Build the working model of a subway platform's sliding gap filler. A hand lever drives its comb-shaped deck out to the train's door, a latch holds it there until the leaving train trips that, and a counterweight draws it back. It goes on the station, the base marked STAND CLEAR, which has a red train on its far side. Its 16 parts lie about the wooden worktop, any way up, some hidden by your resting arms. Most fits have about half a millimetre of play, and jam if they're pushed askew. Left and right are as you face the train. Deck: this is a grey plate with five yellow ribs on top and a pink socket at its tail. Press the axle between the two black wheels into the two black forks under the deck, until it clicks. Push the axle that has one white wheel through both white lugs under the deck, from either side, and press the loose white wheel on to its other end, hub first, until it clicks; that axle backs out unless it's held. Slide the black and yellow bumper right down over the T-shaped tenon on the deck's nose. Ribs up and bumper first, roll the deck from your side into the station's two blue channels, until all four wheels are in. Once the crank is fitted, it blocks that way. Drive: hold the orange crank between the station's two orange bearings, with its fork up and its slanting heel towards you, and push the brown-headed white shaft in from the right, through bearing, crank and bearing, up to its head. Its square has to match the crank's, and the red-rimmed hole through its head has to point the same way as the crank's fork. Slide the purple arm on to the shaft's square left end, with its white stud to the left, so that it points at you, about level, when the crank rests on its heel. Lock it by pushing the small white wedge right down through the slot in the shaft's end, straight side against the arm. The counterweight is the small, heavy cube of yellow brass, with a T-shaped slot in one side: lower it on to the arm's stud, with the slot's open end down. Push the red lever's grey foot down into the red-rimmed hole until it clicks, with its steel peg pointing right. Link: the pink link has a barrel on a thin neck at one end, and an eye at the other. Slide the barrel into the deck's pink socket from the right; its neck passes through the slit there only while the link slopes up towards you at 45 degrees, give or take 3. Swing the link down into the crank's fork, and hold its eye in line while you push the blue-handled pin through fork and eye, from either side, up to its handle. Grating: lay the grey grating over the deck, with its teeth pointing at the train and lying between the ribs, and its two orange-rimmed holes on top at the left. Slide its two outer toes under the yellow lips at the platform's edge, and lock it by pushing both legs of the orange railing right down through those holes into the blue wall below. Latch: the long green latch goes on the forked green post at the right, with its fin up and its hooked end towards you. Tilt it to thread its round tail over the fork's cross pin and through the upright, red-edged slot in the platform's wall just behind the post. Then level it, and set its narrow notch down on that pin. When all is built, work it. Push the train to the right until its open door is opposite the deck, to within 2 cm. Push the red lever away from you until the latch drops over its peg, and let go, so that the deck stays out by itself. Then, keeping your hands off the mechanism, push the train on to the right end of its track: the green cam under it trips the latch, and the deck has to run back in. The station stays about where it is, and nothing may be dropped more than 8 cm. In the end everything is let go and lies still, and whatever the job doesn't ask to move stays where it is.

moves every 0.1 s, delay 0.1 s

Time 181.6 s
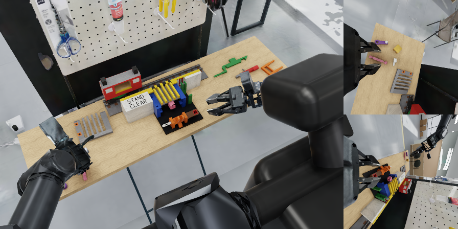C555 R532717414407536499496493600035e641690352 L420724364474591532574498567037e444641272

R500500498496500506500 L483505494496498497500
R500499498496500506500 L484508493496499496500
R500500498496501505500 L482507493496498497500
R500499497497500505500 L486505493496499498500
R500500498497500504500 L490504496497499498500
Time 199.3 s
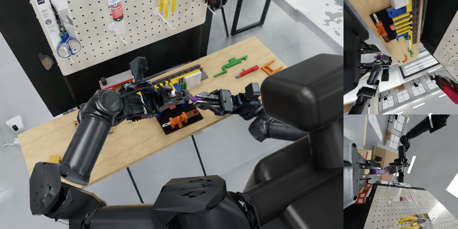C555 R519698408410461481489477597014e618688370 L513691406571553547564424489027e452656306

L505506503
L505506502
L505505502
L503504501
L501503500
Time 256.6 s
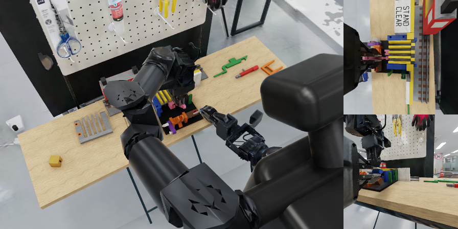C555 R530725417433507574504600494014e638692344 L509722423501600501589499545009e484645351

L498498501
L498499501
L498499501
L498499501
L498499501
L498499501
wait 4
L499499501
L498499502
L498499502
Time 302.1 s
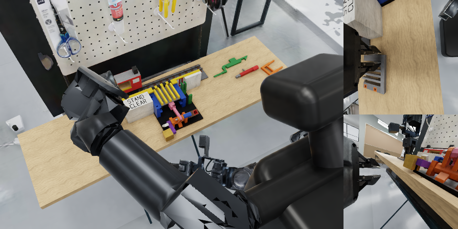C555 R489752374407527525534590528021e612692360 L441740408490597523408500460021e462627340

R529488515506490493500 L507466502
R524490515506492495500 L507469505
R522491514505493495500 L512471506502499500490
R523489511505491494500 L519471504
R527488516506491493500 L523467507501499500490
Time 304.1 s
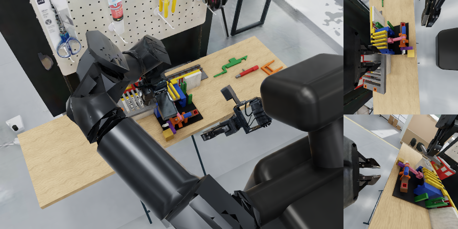C555 R530737396421561490537559572021e646660394 L483712417488597523410499457021e466608342

R522491520506492494500 L539502514
R514493514504494497500e506491503 L526501510
R514494514504494496500e505492502 L524502510500499500490
R519495514504493494500 L529502513
R521493520506492494500 L538504514e515520512
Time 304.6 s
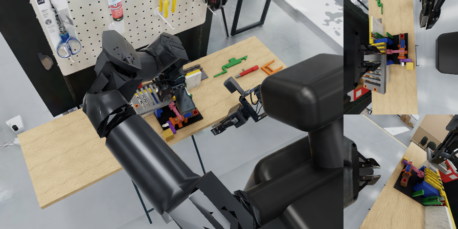C555 R540735401430569483531551580021e649654396 L497713422488597522410499456021e471613347

R513493516505495496500 L525502510e507520506
R517494517505494495500 L525507509
R525495519506490493500 L527510512
R521493521506492494500 L526509510
R520493522505492494500 L515509506e506519503
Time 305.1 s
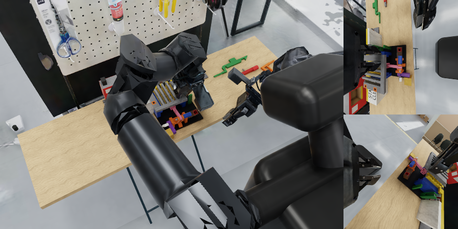C555 R551733410440578481524540588021e650647399 L511716428488597523410499456021e479621352

R524494523506489492500 L507509504e501521500
R520494522506492493500 L507510501
R519494521506492494500 L504504501
R525496523506489492500 L502500501
R521496522505492493500 Le497508497
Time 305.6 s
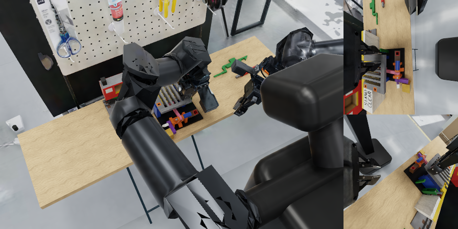C555 R562731420455587479512529595021e650641402 L514720429488597522410499456021e481627353

R519495523506492494500 Le496510497
R523496524506489493500
R520496521505492494500
R519497522506492493500e500497501 L499499501
R523498525506490492500e499497501 L499499501
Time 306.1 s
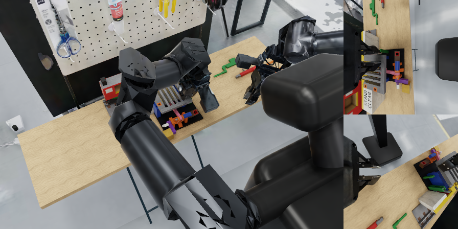C555 R574729431470594482498519598021e649636403 L514720429488597523410499456021e480629353

R518499520505492494500 Le497508497
R518499521505491494500 Le497510497
R521499524506489493500 L502501500
R519499523505492493500
R518499522505492493500
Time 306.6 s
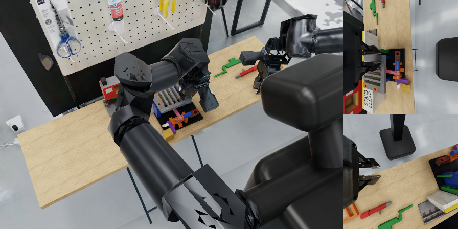C555 R585729443485598487483510598021e649634404 L514720429488597523410499456021e479632352

R520500526506489493500
R518500523505491493500
R519501524505492493500 Le498507497
R519501526506489493500 Le498508497
R518501524505491493500
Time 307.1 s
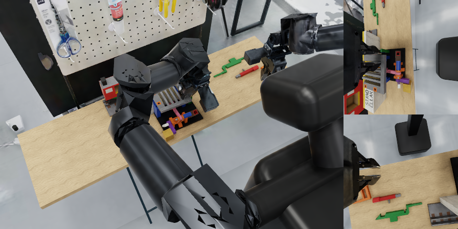C555 R596729455499600496466504594021e647632405 L514719429488597523410499456021e479633352

R517501524505492493500
R519502527506490492500
R518502524505491493500e495506501
R515502522504493494500e495506501
R512504518503494495500
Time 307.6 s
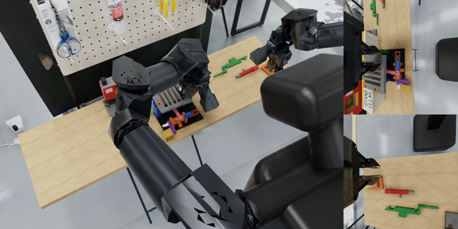C555 R606729469512599507451500587021e644632406 L514719429488597523410499456021e479634351

R511504516503494496500 Le498507497
R509503513502495496500 Le498508497
R508502510502496497500 L502501499
R502502505501498498500
R502502504501498499500
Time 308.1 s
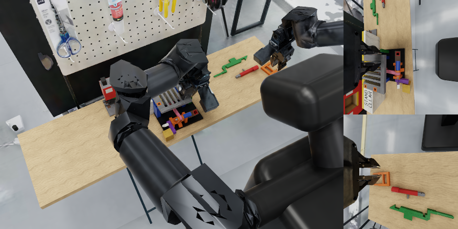C555 R611730476517598512444500583021e642634407 L514719429488597523410499456021e478636351

R502502505501497498500
R505502506501498498500
R503502506501498498500
R503502505501498498500
R502502504501498499500
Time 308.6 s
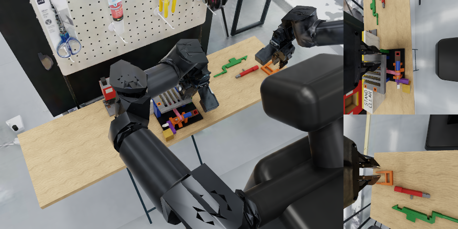C555 R613730479520597515441500581021e641634407 L514719429488597523410499456021e478636351

R501501503 Le499506498
Le499506498
hold
R499501499
R499501499
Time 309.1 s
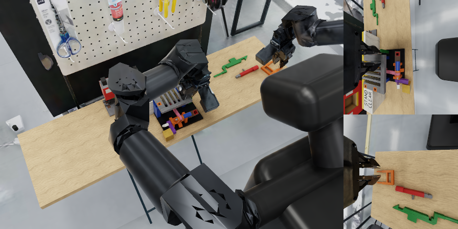C555 R613731480520597516440499580021e640634407 L514719429488597523410500456021e478637350

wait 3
L500501500500499499490
L500502500
L500504500
L500504500
L500506499
L500508499
L500508499
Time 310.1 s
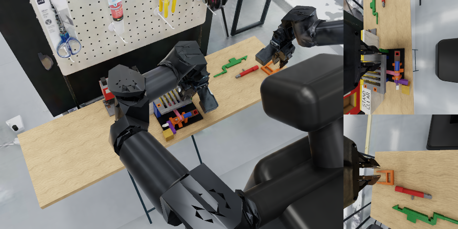C555 R613731480520597516440500580021e640634407 L514721429489597523411500455021e478638350

L501507500
L501507500e502509498
L501505499e501508498
L502503498
L500500500
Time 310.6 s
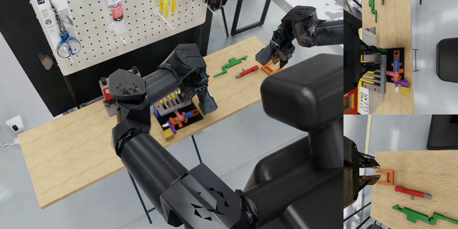C555 R613731480520597516440499580021e640634407 L513723429488597523411500455021e479641350

hold
hold
hold
hold
L500500500500500500514
hold
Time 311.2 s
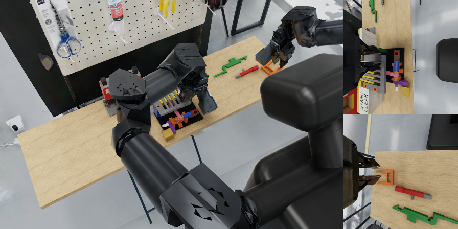C555 R613731480520597516440500580021e640634407 L513723429489597523411500455022e479641350

hold
L500500500501500500494
L500500500501500501492
L500500500500500500494
hold
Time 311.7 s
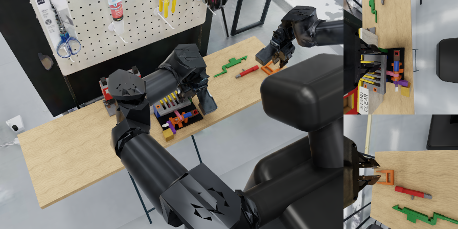C555 R613731480520597516440500580021e640634407 L513723429488597523411500455027e479641349

hold
hold
hold
L502497499
L502493498
L498490492499500497500
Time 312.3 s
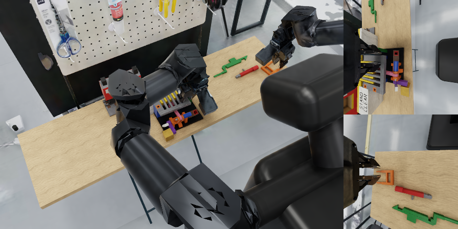C555 R613731480520597516440500580021e640634407 L514723429489597523411500455026e478641349

L495489487498500494500
L490493479496501490500
L489496475494501487500
L489498484496500492500
L492499487498500494500
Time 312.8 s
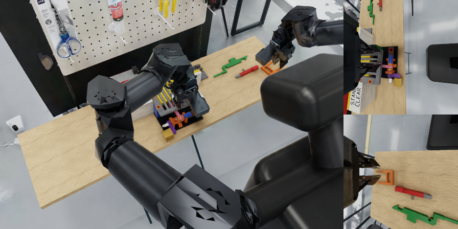C555 R613731480520597516440500580021e640634407 L510720420504599516411510456026e469639343

L496500484497501492500
L492501484496501493500
L494501488497500494500
L495504493499500496500e495507493
L496507495499500498500
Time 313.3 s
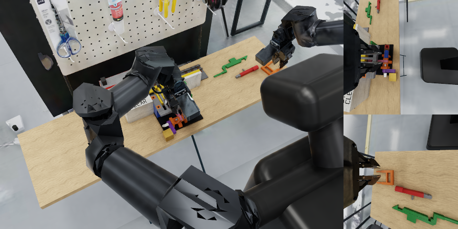C555 R613731480520597516440500580021e640634407 L508720413515598511412519457026e464639339

L498508495498500497500
L498506497
L498507499
L500508499
L500507499
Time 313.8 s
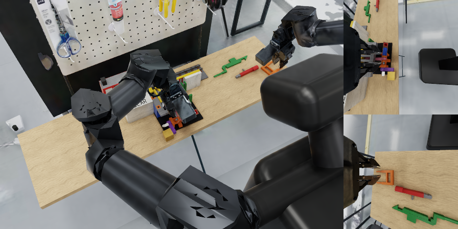C555 R613731480520597516440500580021e640634407 L507722412518598510412521457026e464641338

L500504499
L500502499
L500502499
L500502499
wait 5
L499500501
L498499504
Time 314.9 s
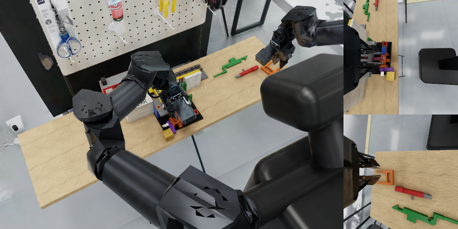C555 R613731480520597516440500580021e640634407 L507724412518598510412521457026e465642339

L497499506
L496498507
L495497508
L495497508
L497497506
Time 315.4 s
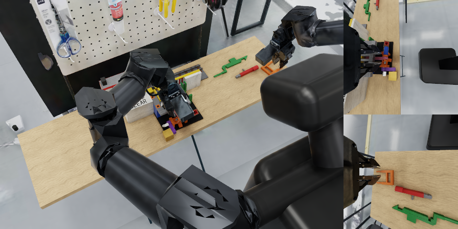C555 R613731480520597516440500580021e640634407 L506724415518598509412521457026e467642340

L497498506
L496498507
L497497505
L498497503
L499498502
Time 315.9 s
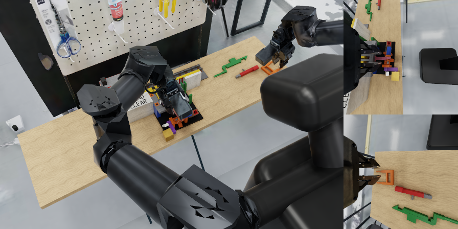C555 R613731480520597516440500580021e640634407 L505724416518598509412521457026e468641342

L499498502
L499498501
L499498501
L499498501
L498498502
L498498502
L499498501
L500498501
L499498501
L498498502
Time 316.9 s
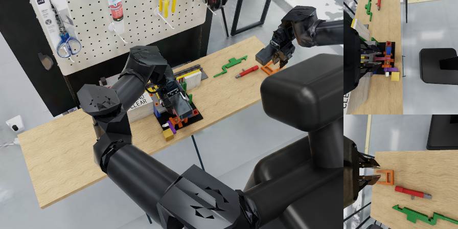C555 R613731480520597516440500580021e640634407 L505724417518598509412521457026e468641342

L498498502
L499498501
L499498501
L499498501
L498498501
L498498502
L498498502
L499498501
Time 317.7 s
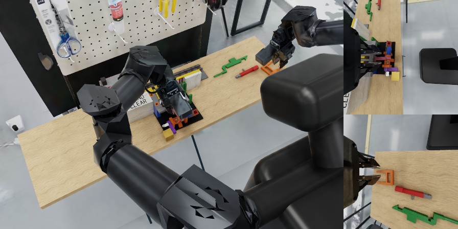C555 R613731480520597516440500580021e640634407 L504724417518598509412520457026e468641342

L500498501
L499498501
L498498502
L498498502
L499498501
L500498501
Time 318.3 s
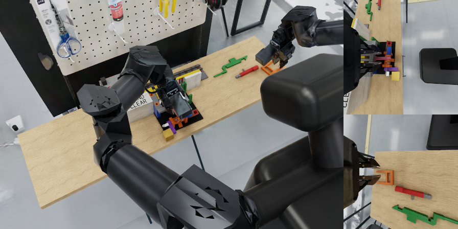C555 R613731480520597516440500580021e640634407 L504724417518598509412520457026e468641342

L499498501
L500497500
L501495498
L502488495
L503482494
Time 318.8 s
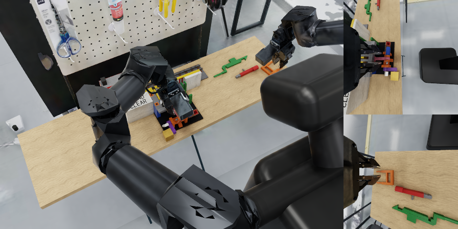C555 R613731480520597516440500580021e640634407 L505723415518598509412520457026e467641341

L502481497
L502484499
L500490501
L499494501
L499497501
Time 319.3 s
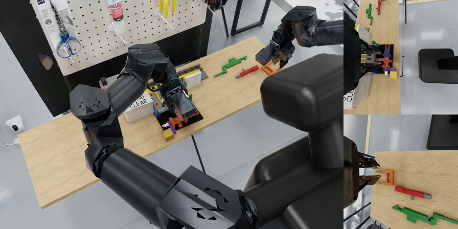C555 R613731480520597516440500580021e640634407 L506717413518598509412520457026e464639339

L499497502
L499497502
L499497502
L499497502
L499497502
L499498502
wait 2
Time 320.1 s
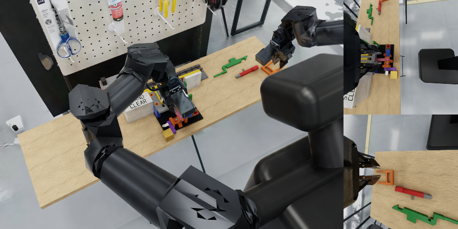C555 R613731480520597516440500580021e640634407 L506717414518598510412520457026e464639339

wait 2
R502507502
R505513504
R504510502
R503509501
R502510501
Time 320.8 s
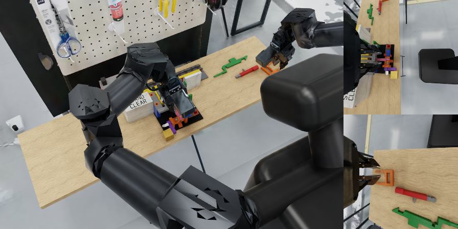C555 R614734481520597516440499580021e638636408 L506717414518598510412520457026e464639339

R503511501
R502509501
R502507501
R502507501
R502508501
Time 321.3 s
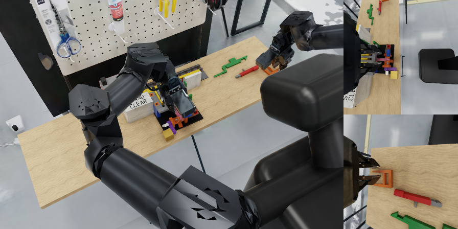C555 R616738482520597516440499580021e636639408 L506717414518598510412520457026e464639339

R501508501
R500504500
hold
hold
hold
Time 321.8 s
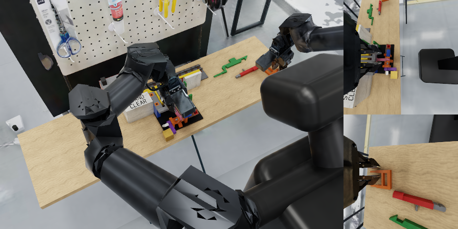C555 R616741482520597516440500580021e634641408 L506717414518598510412520457026e464639339

hold
R500500500501500500478
R500500500501500499478
R501500500500500499489
R501499501500500500492
R501500501500500500492
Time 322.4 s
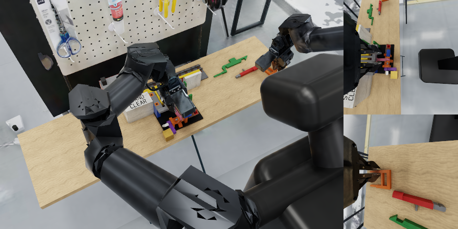C555 R616741482521596516440499580009e634640408 L506717414518598510412520457026e464639339

R501500500500500500492
hold
hold
hold
hold
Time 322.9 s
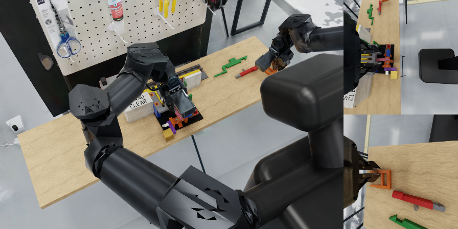C555 R616741482521597516440499580008e634640408 L506717414518598510412520457026e464639339

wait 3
R500495500 L500499499502502499540
R499490500 L500497499503504499540
R492484495498500501492 L499495497506508499533
R486480489497500503492 L500493497510511499514
R477482484496500505492 L499494496510511499505
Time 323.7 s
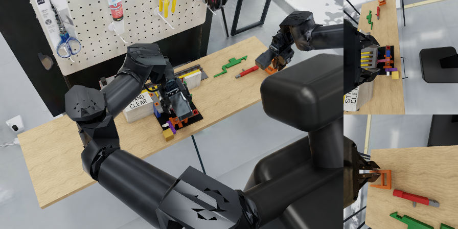C555 R614737480520597514440501580008e637638408 L506715413521597515409525466067e462638337

R473486480495500506492 L500494496508510499500
R472489479495500506492 L500494497507509499500
R473491479495500506492 L500494497507509499500
R472491479494500506492 L499495497508509499500
R471491478494500506492 L499494497508509499500
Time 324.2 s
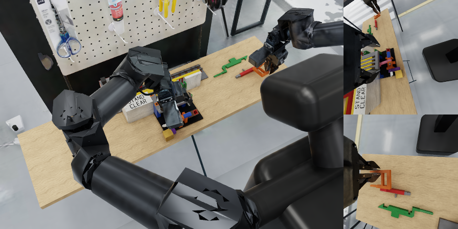C555 R601731469510599505441502580009e641634407 L507712412527593525405530488070e457637332

R481494488497500504492 L500497497504506499500
R482494487497500503492 L500497497504506500500
R476493481495500504492 L500495498507508500500
R469491477494500506492e501505499 L500494497508509499500
R480494486497500504492e502505498 L500497497504505499500
